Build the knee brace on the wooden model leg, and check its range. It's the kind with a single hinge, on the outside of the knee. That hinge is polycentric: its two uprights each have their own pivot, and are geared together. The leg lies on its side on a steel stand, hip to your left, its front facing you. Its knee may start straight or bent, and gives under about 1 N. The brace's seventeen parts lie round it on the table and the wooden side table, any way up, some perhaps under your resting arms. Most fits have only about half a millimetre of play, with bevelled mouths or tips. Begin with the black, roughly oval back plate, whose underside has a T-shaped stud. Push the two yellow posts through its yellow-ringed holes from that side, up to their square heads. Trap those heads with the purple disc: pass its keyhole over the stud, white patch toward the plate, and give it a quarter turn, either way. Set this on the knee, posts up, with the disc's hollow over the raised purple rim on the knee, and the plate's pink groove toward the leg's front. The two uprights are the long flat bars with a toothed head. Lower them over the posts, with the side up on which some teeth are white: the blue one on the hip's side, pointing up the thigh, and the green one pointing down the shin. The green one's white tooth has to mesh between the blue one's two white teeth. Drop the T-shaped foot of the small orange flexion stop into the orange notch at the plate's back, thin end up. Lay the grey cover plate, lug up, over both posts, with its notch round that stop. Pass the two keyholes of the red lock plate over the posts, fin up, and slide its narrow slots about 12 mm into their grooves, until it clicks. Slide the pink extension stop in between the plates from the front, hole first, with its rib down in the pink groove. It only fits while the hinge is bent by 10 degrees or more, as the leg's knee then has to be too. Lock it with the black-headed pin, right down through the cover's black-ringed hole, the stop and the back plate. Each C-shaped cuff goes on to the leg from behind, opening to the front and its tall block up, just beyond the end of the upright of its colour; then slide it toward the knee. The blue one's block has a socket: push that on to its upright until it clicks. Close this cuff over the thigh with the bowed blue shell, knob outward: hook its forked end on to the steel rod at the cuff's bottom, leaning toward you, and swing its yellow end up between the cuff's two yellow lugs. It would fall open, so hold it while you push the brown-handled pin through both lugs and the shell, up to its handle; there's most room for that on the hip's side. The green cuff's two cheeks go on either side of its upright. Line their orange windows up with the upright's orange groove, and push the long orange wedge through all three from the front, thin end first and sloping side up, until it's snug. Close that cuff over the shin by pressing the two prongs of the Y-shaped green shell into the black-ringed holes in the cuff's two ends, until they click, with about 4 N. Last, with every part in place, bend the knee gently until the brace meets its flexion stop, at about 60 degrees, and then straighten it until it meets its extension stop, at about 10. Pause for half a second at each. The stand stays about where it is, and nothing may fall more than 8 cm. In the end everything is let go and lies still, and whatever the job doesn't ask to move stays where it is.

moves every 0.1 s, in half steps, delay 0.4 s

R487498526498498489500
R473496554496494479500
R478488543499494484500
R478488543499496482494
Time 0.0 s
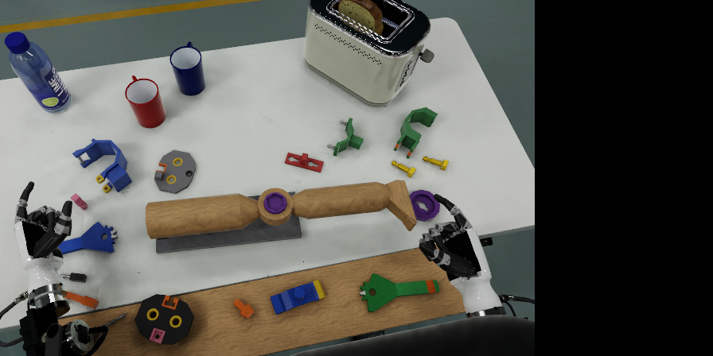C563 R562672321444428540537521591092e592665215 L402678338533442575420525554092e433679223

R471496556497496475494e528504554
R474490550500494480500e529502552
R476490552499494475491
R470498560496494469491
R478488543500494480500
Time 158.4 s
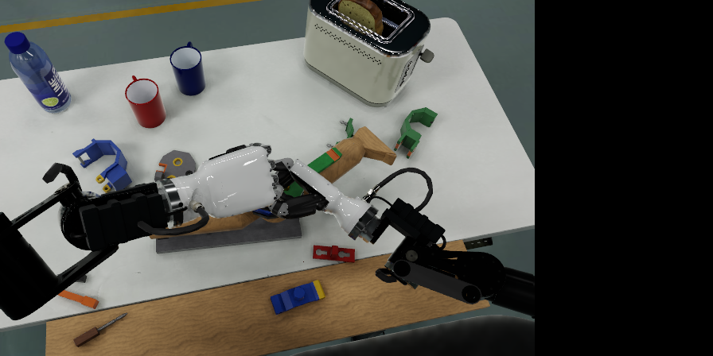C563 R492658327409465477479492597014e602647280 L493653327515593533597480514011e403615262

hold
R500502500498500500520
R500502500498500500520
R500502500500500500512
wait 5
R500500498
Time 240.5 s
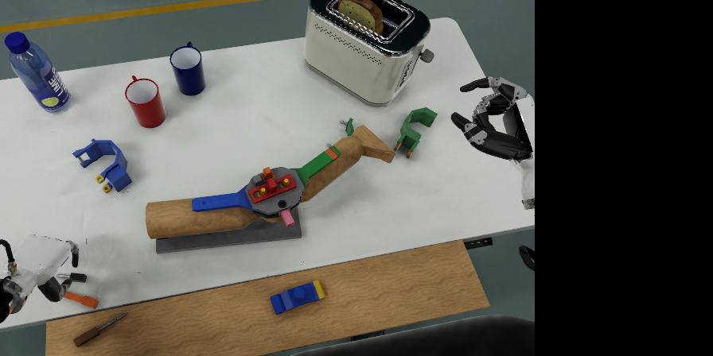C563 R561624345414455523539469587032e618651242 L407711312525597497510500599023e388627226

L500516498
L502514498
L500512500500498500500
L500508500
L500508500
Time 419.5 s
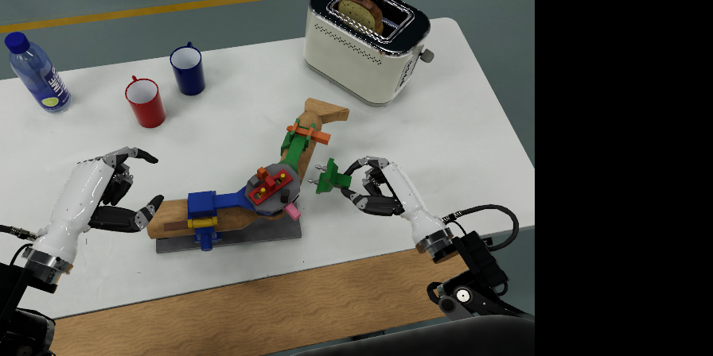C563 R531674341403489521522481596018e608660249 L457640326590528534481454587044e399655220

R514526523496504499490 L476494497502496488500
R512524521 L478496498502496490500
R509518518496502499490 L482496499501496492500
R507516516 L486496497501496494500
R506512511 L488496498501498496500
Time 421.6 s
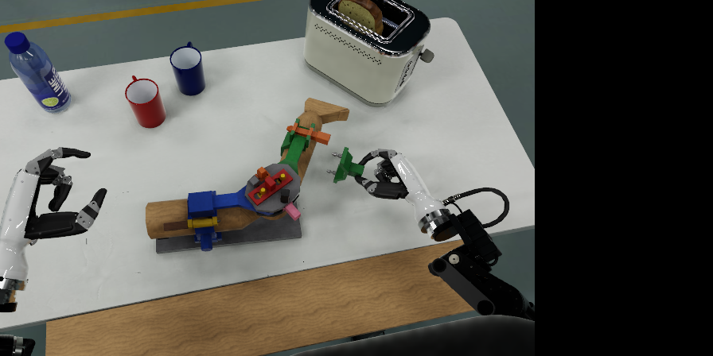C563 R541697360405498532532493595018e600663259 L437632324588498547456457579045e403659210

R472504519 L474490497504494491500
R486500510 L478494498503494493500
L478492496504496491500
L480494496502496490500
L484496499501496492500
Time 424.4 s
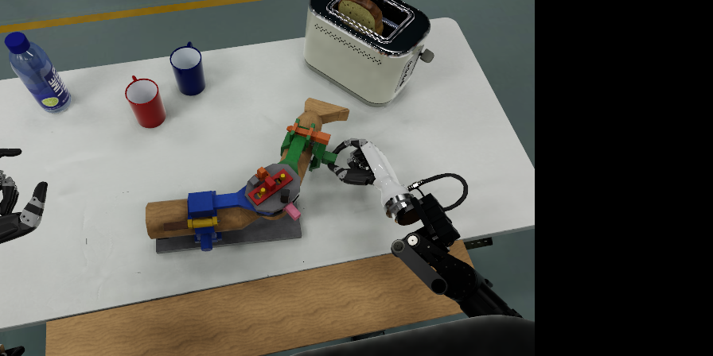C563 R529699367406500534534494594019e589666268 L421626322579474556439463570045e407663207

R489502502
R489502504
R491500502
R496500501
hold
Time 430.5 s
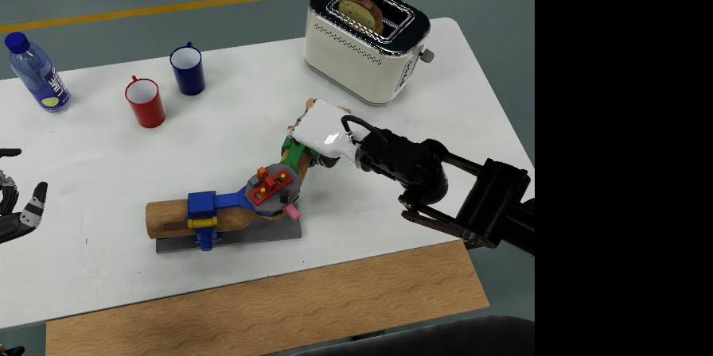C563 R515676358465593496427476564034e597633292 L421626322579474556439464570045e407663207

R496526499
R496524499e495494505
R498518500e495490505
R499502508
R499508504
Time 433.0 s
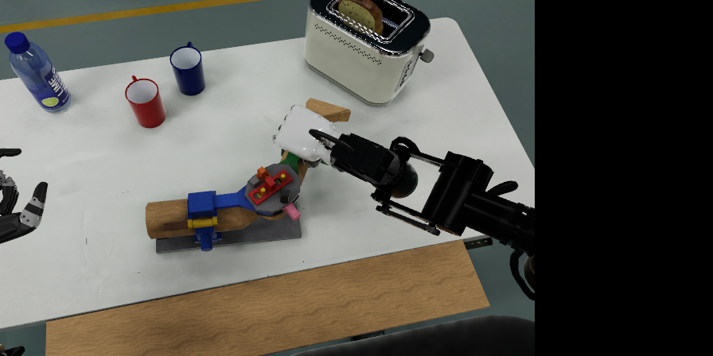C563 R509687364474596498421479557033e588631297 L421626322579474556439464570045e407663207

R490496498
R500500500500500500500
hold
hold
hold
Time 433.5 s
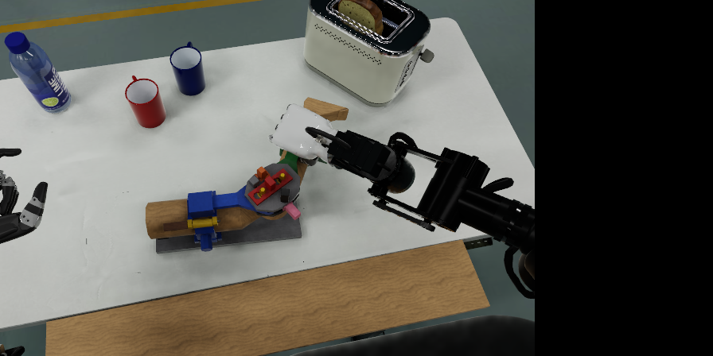C563 R509688364475597497419480556033e587631298 L421626322579474556439464570045e407663207

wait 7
R507496493500504502500
R515492487500508502500
R524496482500510502500
R530504483498510500500
R532508482498512498500
R532508480498512498500
R531508477498512500500
R529508477498512498500
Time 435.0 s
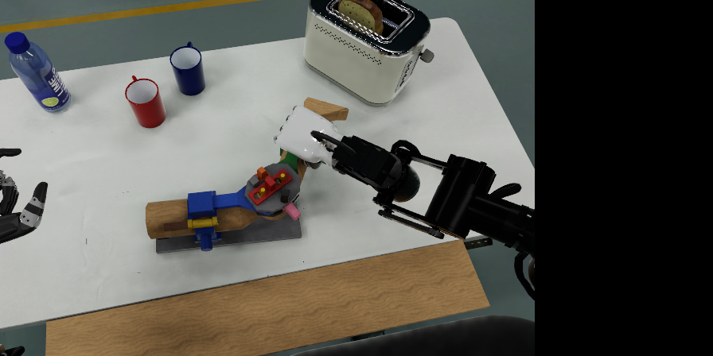C563 R511686361472596499423478560033e591631296 L421626322579474556439464570045e407663207

R527508475498512498500
R524506472498512500500
R516506481498506500500
R514508482498506498500
R516506483498508498500
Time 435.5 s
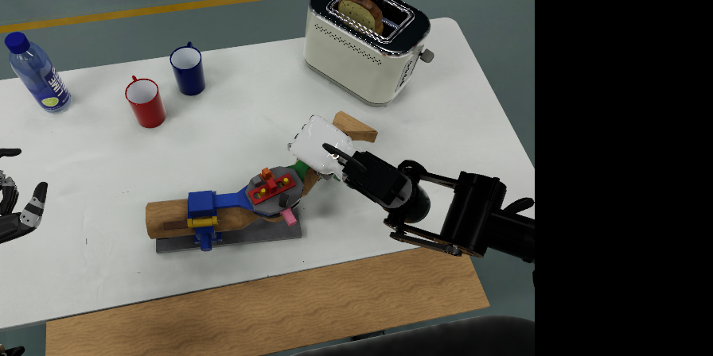C563 R518686356473596503430479569033e596633293 L421626322579474556439464570045e407663207

R514506482498506500500
R510506488
R508506489498504498500
R509506487498506498500
R507506485
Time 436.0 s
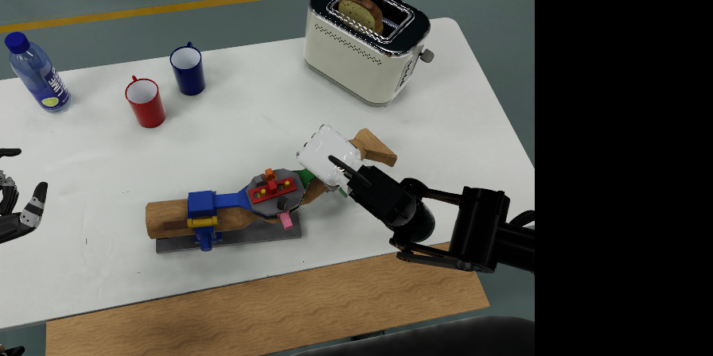C563 R520686352473596504435478573033e599634291 L421626322579474556439464570045e407663207

R505506485498504500500e503526486
R507504487e503530484
R505514485
R504512491
R503506496
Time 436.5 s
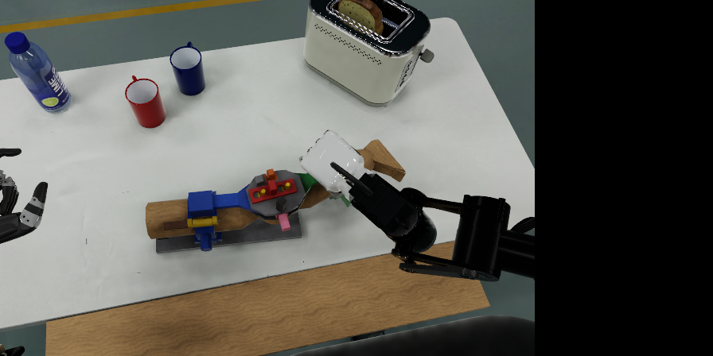C563 R522685350473596506438478575033e599636290 L421626322579474556439464570046e407663207

R503506496
R503506496
R503504496
hold
hold
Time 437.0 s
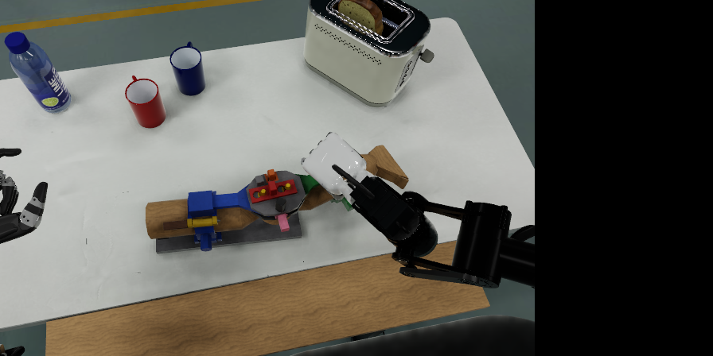C563 R522686349473596505438479576033e600639288 L421626322579474556439464570046e407663207

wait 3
R501500496500502500500
R501500492500504500500
R501500492
R500500492500504500500e496526487
R500498492e495532485
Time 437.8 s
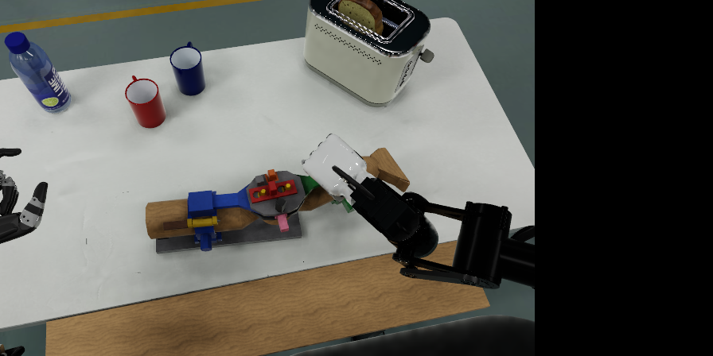C563 R523687348474596505438479576033e600640288 L421626322579474556439464570046e407663207

R497506483498504502500
R499504485
R498502489500502502500
R498500491500504502500
R498498489e493528484
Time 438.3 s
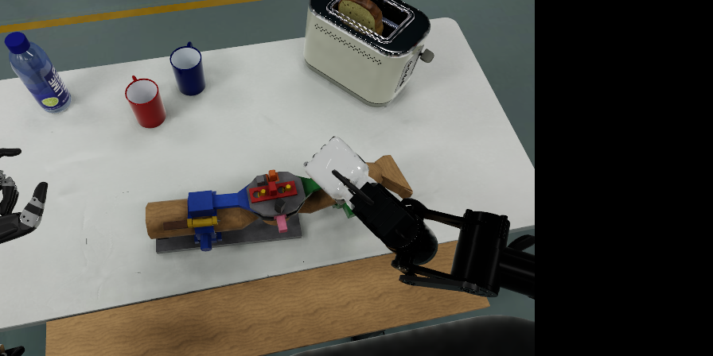C563 R524687346475597506441480578033e600643285 L421626322579474556439464570046e407663207

R497498493e494524487
R496508491
R496502497
hold
hold
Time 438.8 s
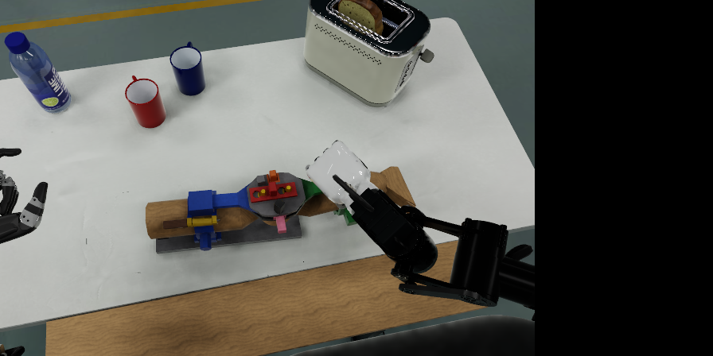C563 R524686344474596507443479580033e599647283 L421626322579474556439464570046e407663207

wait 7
R501500496500502500500
R501500492500504500500
R501500494
R500500500
hold
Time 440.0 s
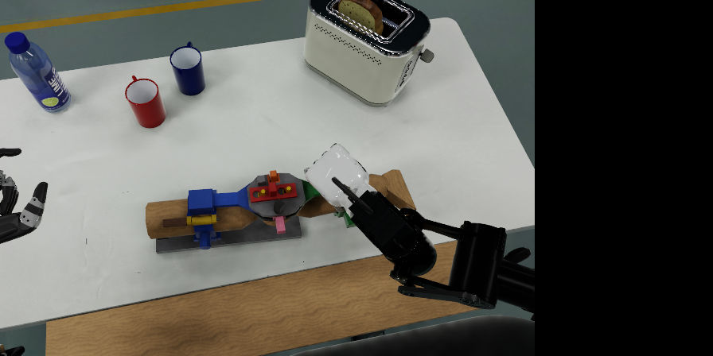C563 R523687343474596506444479580033e599648283 L421626322579474556439464570046e407663207

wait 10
R500500500500500500510
R500500500500500500510
hold
hold
hold
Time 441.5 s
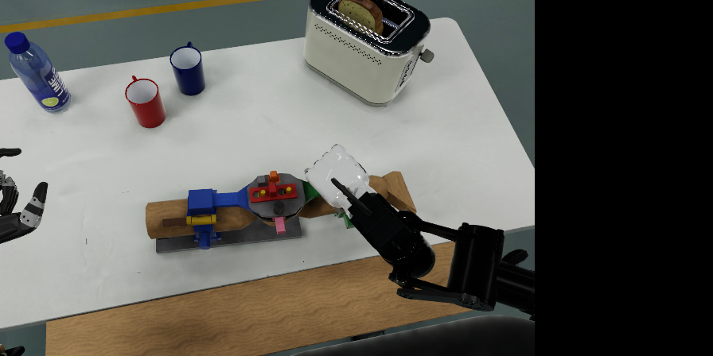C563 R524687343474596506445480581033e598648283 L421626322579474556439464570046e407663207

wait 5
R504462499
R509426498502500502500
R516424501501502518500
R526440503498504530500e542500463
R535462500498506532500e547508448
R534478494496506534500
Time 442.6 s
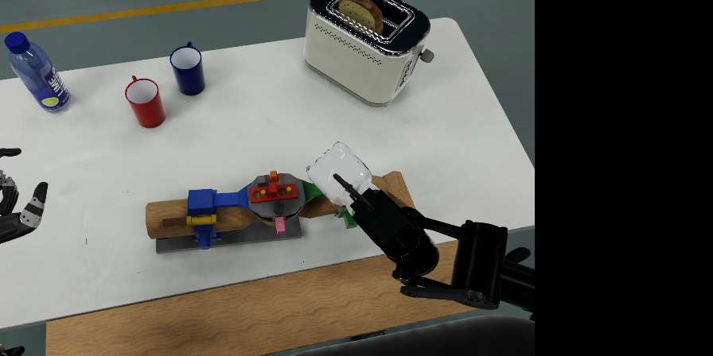C563 R524679342473596506445479581036e600648281 L421626322579474556439464570046e407663207

R535478497496506534500
R535476497496506534500
R533476496496504534500
R535476498496504534500e525508446
R535476498496506534500e518512446
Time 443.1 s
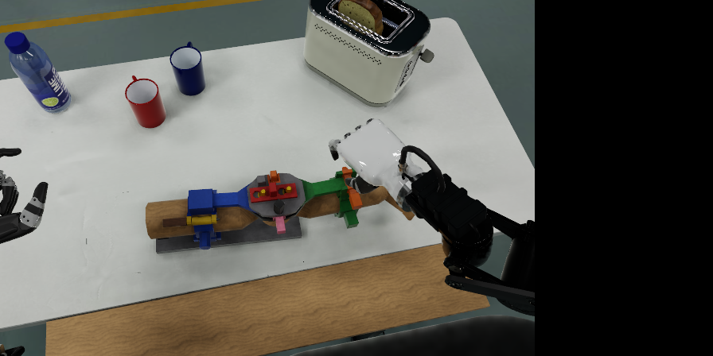C563 R530665344443582508458463583036e609647273 L421626322579474556439464570046e407663207

R531482496493506535500
R531478498495506536500
R531478500496506534500
R531476500496504534500
R531474500495506536500
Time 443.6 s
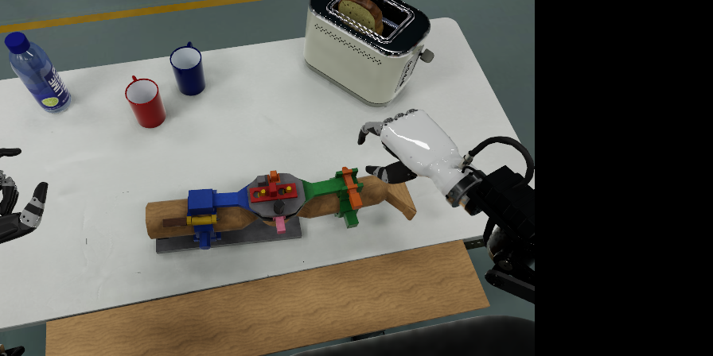C563 R538654344419558510476453585036e616647260 L421626322579474556439464570046e407663207

R531474500495506536500
R529474499497504538500
R528472501497506538500
R528472501495506536500
R526470501497506536500
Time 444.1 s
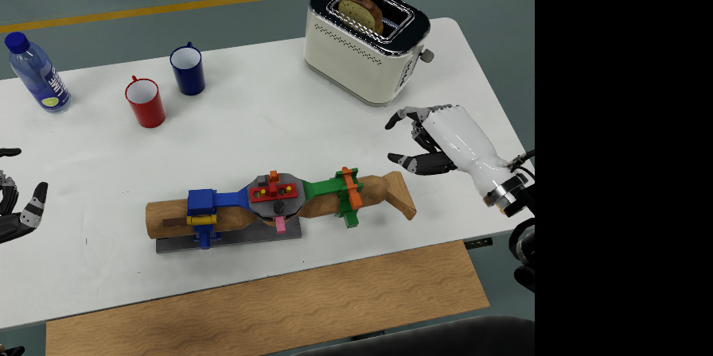C563 R545645344405528513496450586036e617650251 L421626322579474556439464570046e407663207

R528470503497506538500
R528468503497504538500
R528468503497506536500
R528468501497506538500
R526466501499506538500
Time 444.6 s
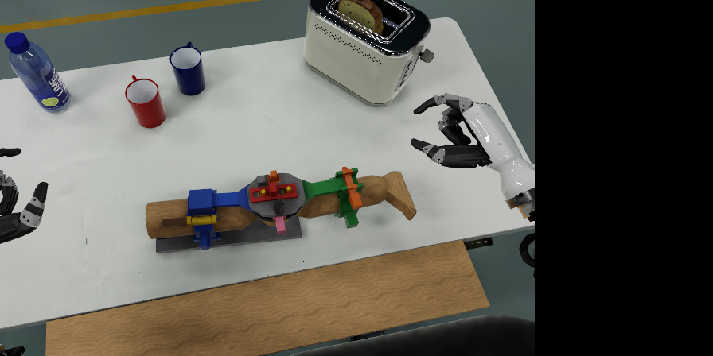C563 R552636344402494517518454587036e614655245 L421626322579474556439464570046e407663207

R526468501499506536500
R526468501497504536500
R516482501498502520500
R504498501
hold
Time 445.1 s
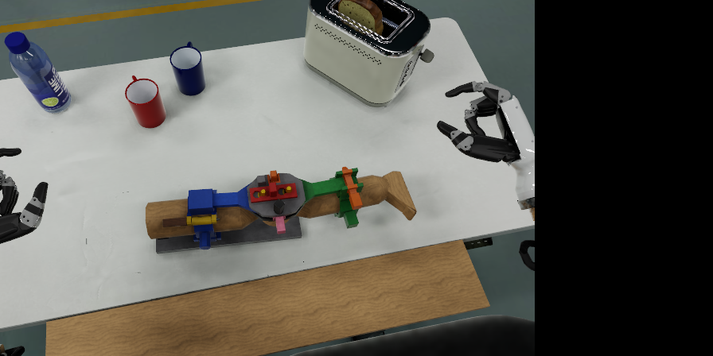C563 R559626345410462522536464586036e609660242 L421626322579474556439464570046e407663207

hold
hold
hold
hold
hold
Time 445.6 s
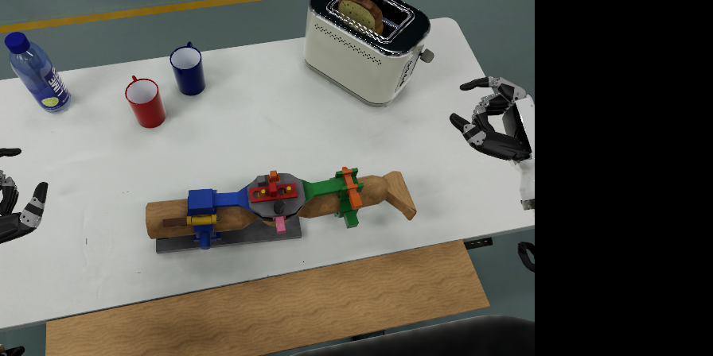C563 R561624345414455523540468586036e607662241 L421626322579474556439464570046e407663207

hold
hold
hold
hold
hold
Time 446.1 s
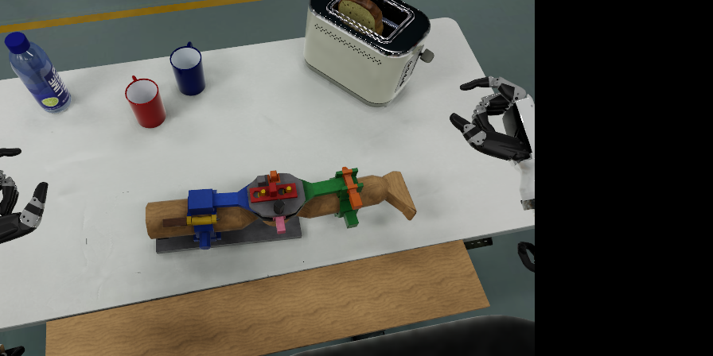C563 R561624345414455523540468586036e607662241 L421626322579474556439464570046e407663207

hold
hold
hold
hold
hold
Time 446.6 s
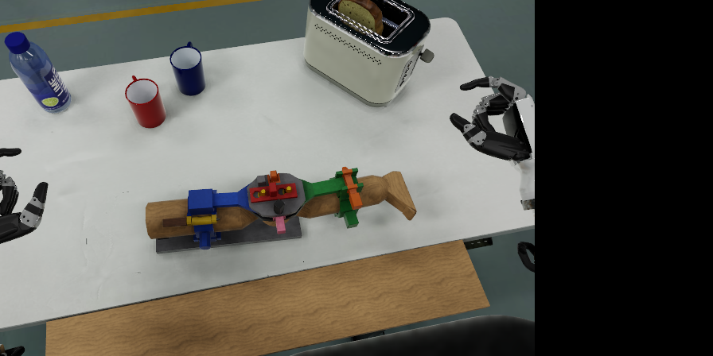C563 R561624345414455523540468586036e607662241 L421626322579474556439464570046e407663207

done
